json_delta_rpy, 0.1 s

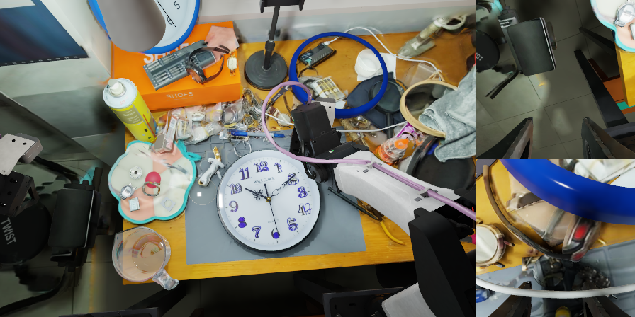R 401 -196 34, 55 -14 -82, -21 -98 2, 36. L 269 376 188, -1 0 -100, -34 -94 0, 35. Camera 146 -1 760, 27 -2 -96, -8 -100 0

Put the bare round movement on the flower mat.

{"right": {"position": {"x": 1.8, "y": -0.1, "z": -1.9}, "rotation": {"roll": 0.0, "pitch": 0.0, "yaw": 0.3}}}
